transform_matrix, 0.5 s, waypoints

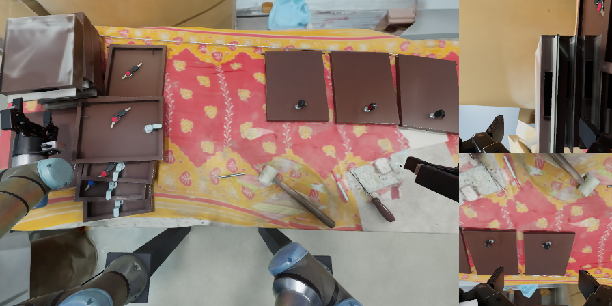R 373 -382 422, 50 0 -87, 0 100 0, 88. L 571 598 181, 98 19 -3, -3 3 -100, 88. Camera 325 -34 730, 19 0 -98, 2 -100 0
right matrix: -0.868 -0.004 0.497 0.373 -0.004 1.000 0.001 -0.382 -0.497 -0.001 -0.868 0.422; gripper: 0.088
left matrix: 0.185 -0.032 0.982 0.571 -0.982 0.027 0.186 0.598 -0.033 -0.999 -0.027 0.181; gripper: 0.088

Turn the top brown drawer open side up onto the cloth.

left matrix: 0.172 -0.042 0.984 0.571 -0.984 0.038 0.173 0.597 -0.044 -0.998 -0.035 0.174
